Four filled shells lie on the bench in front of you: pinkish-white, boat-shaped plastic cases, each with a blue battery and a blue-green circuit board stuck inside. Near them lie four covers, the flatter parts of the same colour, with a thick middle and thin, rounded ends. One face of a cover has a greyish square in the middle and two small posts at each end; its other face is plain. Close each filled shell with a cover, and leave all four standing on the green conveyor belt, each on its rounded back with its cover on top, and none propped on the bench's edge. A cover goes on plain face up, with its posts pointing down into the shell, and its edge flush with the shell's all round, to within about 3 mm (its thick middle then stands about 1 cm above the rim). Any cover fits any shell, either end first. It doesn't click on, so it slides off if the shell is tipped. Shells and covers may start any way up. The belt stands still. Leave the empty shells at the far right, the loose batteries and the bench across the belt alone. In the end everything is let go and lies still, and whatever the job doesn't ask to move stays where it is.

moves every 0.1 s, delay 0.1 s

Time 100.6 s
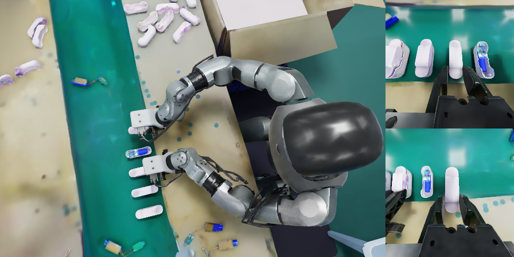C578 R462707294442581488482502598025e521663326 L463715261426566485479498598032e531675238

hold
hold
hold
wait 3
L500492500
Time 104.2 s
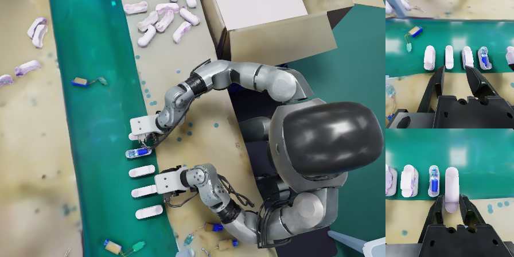C578 R462707288444582487478500598025e519663322 L474699249425565487481497598040e537678221

R488507475
R491506491502502500490
R493508494
R494509492
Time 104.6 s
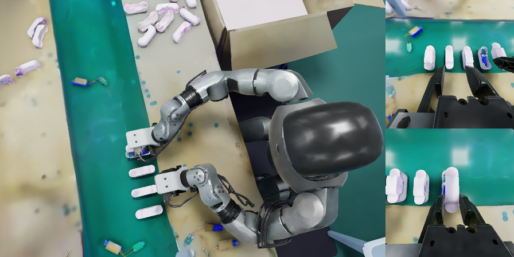C578 R460709279445582486477501597025e516663315 L474699249425565487481497598040e537678221

R494509490
R494508494
R495506496
R496505499
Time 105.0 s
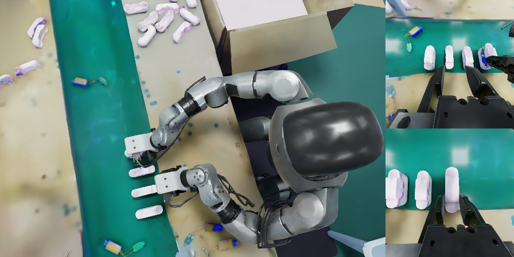C578 R459712276445582487478501597025e515663310 L474699249425565487481497598040e537678221

R497506501
R498506501
R499507500
R499508501
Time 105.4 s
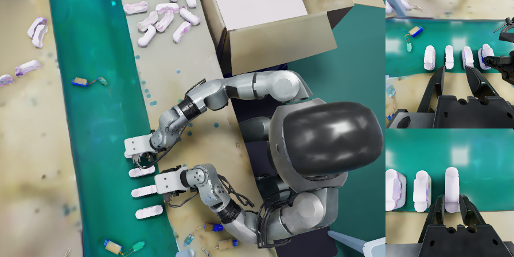C578 R458713275445582487478501598025e515663308 L474699249425565487481497598040e537678221

R499506501
R499504502
R500502502
hold
